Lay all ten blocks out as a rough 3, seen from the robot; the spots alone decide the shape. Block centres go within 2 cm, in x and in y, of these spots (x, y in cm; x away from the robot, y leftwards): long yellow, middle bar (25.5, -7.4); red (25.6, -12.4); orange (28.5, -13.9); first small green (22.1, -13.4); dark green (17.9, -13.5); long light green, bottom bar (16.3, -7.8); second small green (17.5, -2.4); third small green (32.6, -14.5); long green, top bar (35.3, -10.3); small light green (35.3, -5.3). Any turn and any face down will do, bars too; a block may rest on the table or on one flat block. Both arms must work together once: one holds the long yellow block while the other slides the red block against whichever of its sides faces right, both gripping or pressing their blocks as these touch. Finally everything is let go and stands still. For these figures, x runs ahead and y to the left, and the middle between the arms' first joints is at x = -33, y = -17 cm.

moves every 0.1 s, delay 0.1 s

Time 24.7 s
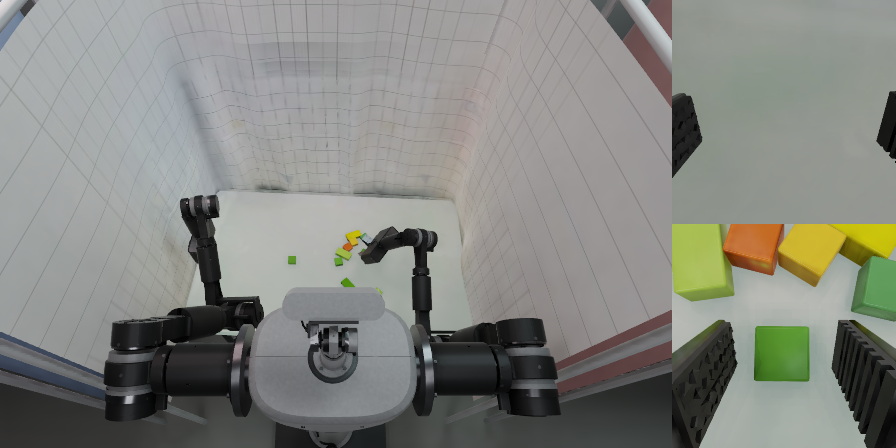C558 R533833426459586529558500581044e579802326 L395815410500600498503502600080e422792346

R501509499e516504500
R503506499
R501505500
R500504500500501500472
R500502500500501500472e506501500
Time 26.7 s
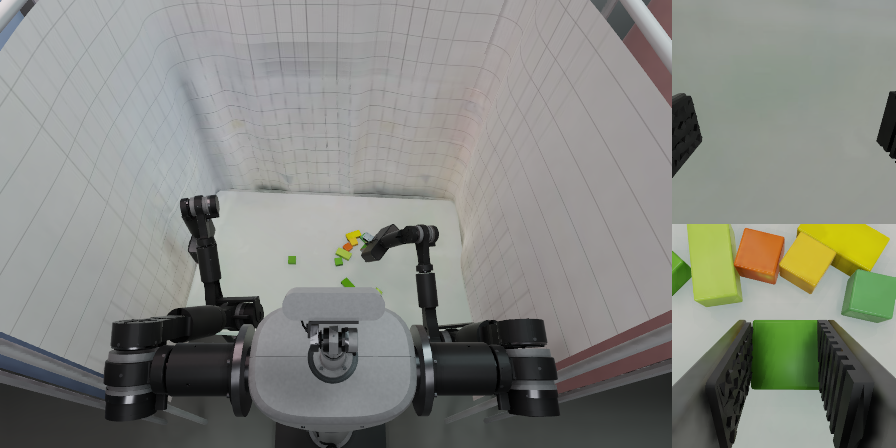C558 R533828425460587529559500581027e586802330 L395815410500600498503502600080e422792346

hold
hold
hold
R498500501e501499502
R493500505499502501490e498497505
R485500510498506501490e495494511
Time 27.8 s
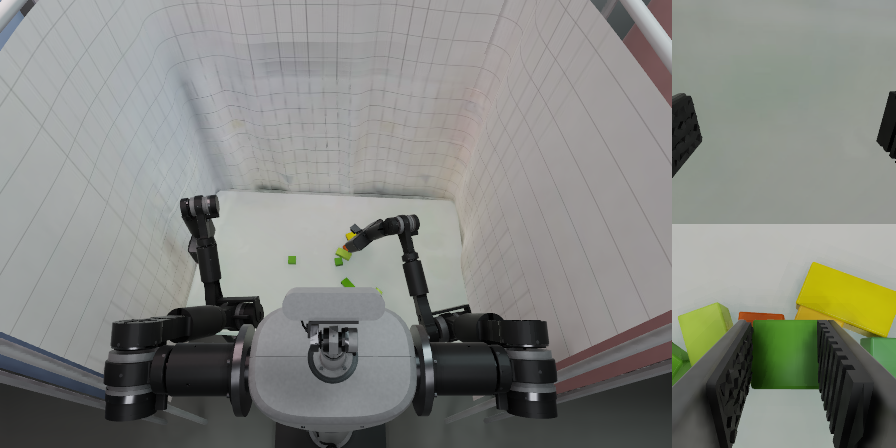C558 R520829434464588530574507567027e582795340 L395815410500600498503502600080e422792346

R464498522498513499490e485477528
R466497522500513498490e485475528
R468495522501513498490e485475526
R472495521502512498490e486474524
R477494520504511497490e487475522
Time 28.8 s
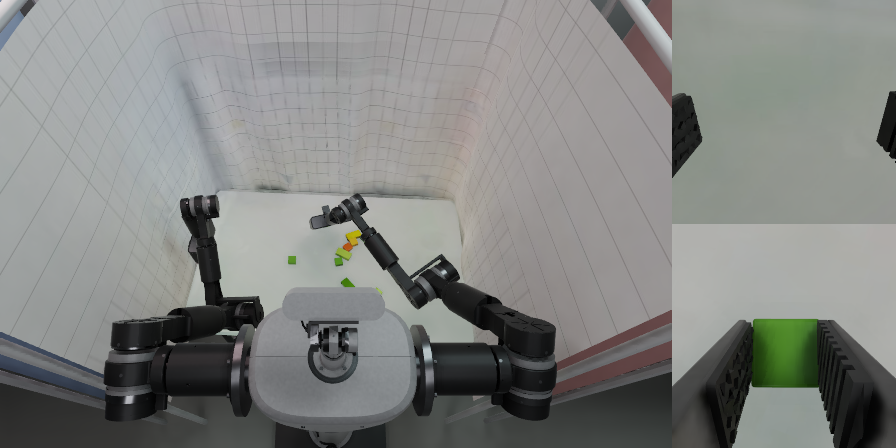C558 R496827454485587546596501529027e569774361 L395815410500600498503502600080e422792346

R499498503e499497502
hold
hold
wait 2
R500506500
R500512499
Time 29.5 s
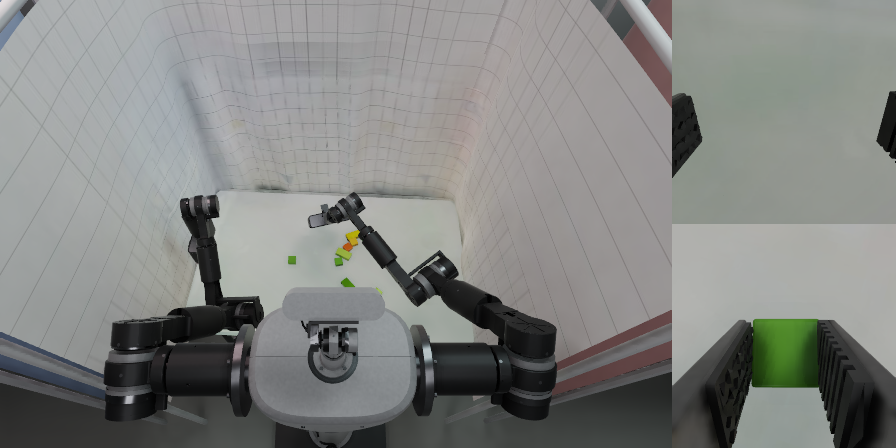C558 R495827456486587548596500527027e569772363 L395815410500600498503502600080e422792346

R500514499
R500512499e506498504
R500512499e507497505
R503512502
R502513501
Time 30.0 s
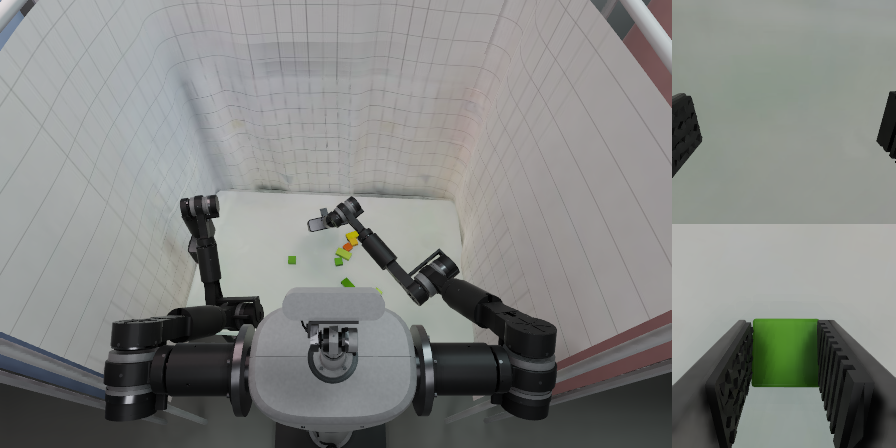C558 R495833455486587548596500527027e570772363 L395815410500600498503502600080e422792346

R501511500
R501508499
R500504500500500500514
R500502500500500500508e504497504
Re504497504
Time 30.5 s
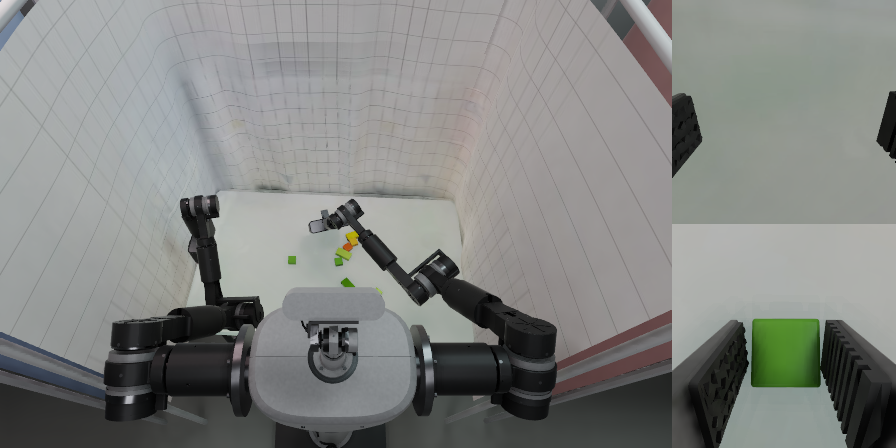C558 R495837455486587548596500527035e570772363 L395815410500600498503502600080e422792346

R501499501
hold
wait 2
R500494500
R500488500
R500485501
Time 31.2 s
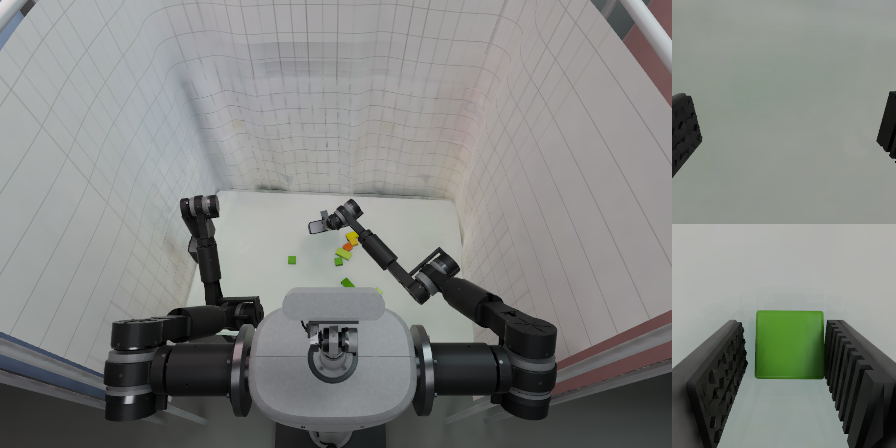C558 R495836455486587548596500527035e571772364 L395815410500600498503502600080e422792346

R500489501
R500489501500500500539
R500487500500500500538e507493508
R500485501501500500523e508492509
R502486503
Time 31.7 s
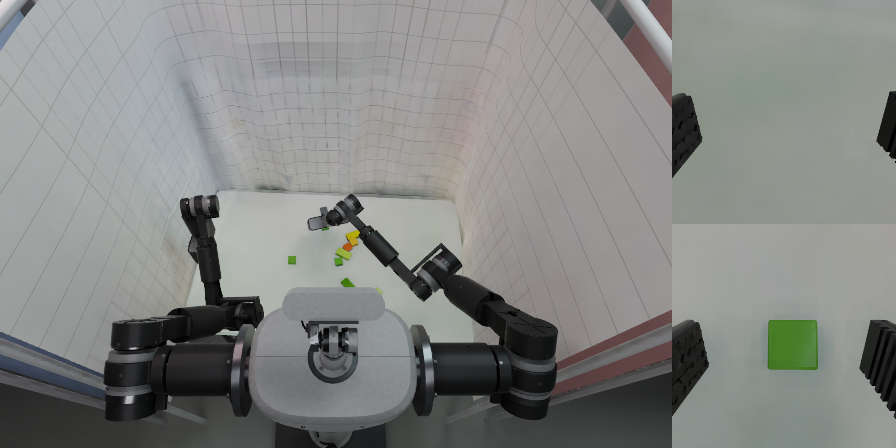C558 R495830455486587547596501527072e572770366 L395815410500600498503502600080e422792346

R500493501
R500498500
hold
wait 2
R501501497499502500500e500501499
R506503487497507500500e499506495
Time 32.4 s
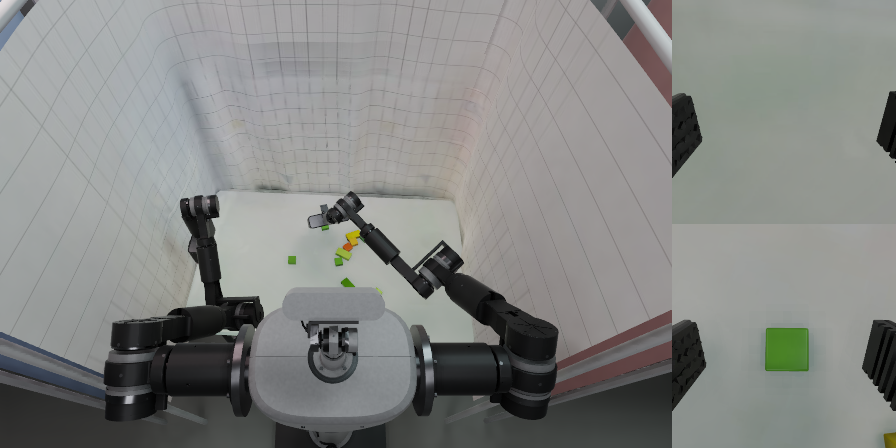C558 R495827455487587548596500526073e573770367 L395815410500600498503502600080e422792346

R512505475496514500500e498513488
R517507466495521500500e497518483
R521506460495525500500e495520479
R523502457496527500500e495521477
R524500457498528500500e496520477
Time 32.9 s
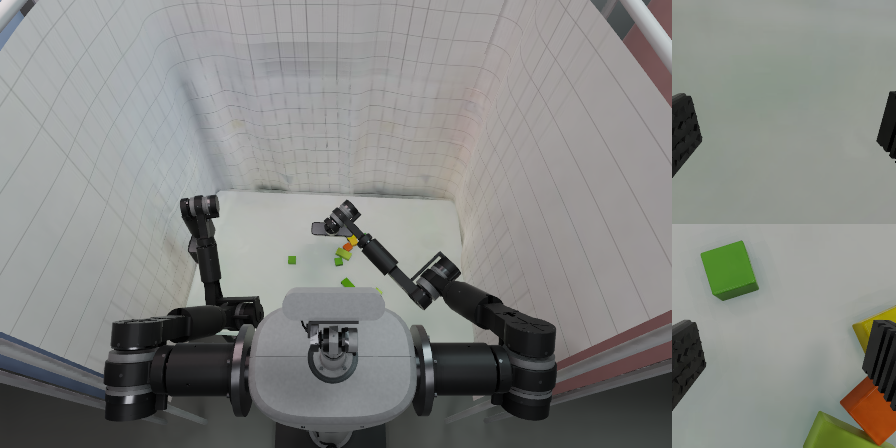C558 R505828440505590543600500490073e572776360 L395815410500600498503502600080e422792346

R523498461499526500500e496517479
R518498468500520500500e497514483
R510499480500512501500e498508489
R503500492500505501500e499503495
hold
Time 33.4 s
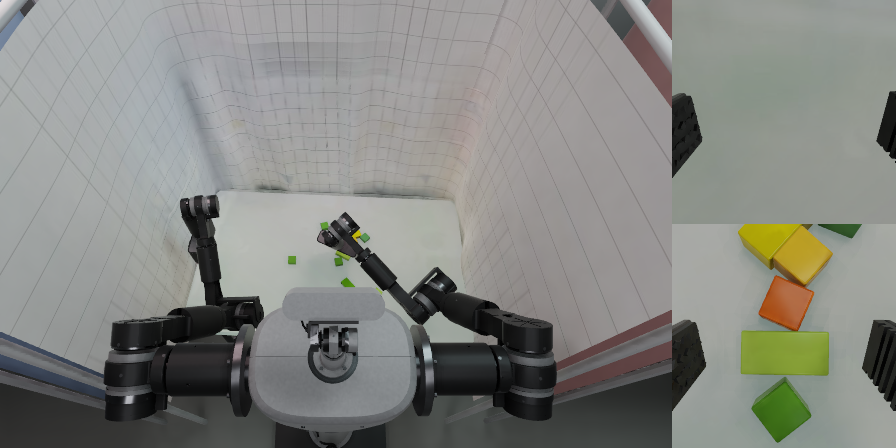C558 R515827425519591538589500455073e571783352 L395815410500600498503502600080e422792346

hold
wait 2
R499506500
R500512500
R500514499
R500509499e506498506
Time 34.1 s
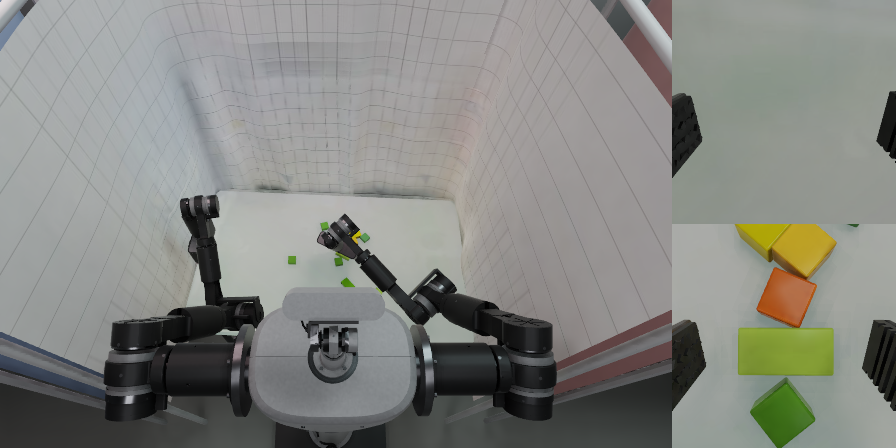C558 R515831425519591538589501454073e571784351 L395815410500600498503502600080e422792346

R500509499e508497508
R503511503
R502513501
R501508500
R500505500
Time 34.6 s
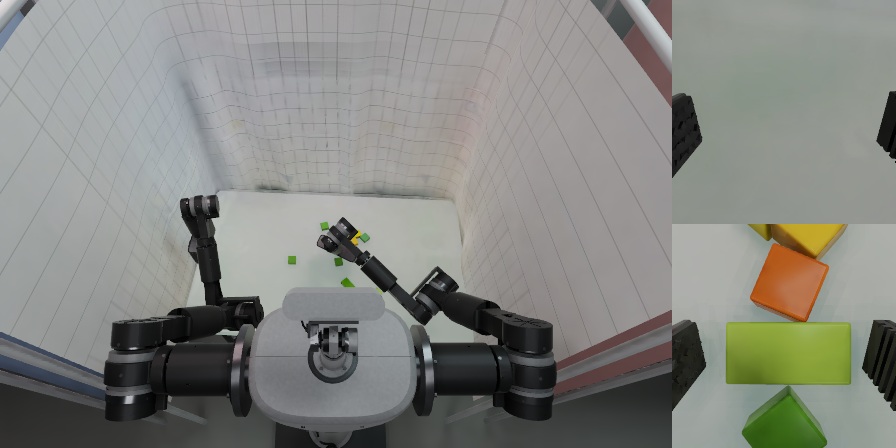C558 R514835425519591538589501454073e573783352 L395815410500600498503502600080e422792346

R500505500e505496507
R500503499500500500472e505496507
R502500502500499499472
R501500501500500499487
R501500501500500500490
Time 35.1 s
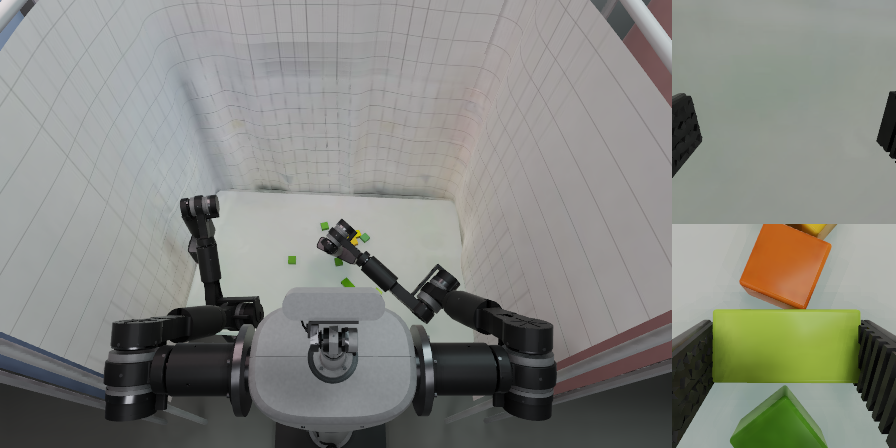C558 R515838424519591537589500454056e574783353 L395815410500600498503502600080e422792346

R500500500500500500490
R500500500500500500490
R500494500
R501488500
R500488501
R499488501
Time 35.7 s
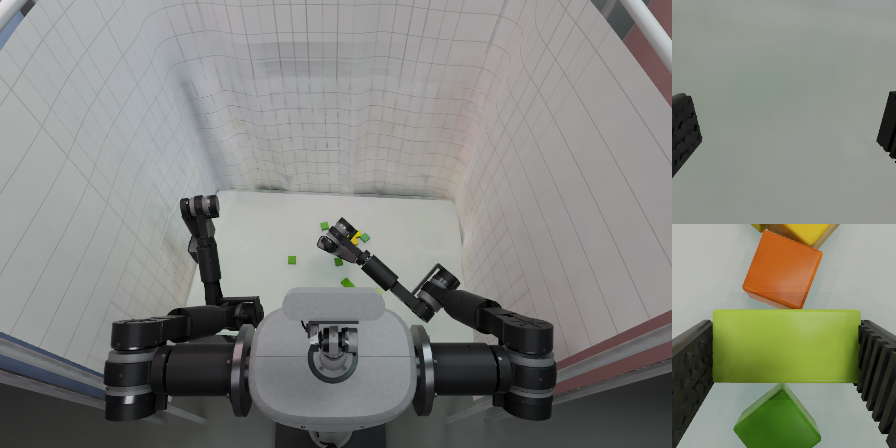C558 R515835424519591537589500454056e574782354 L395815410500600498503502600080e422792346

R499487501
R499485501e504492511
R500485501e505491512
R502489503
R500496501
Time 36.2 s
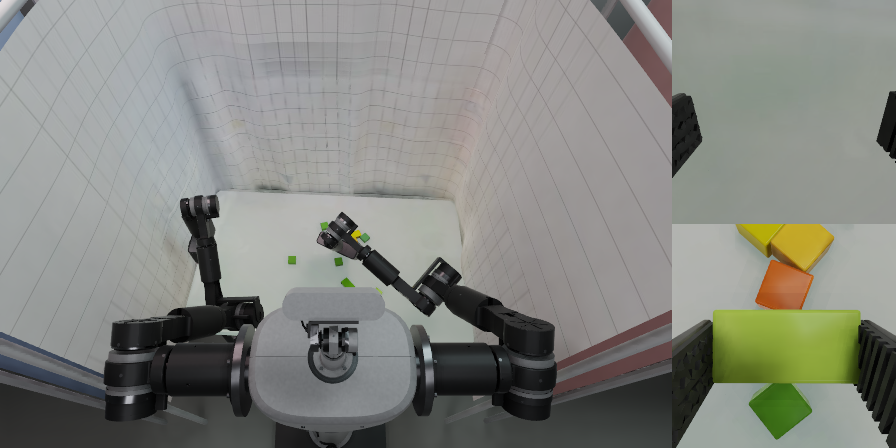C558 R515828424519591537589500454056e575780358 L395815410500600498503502600080e422792346

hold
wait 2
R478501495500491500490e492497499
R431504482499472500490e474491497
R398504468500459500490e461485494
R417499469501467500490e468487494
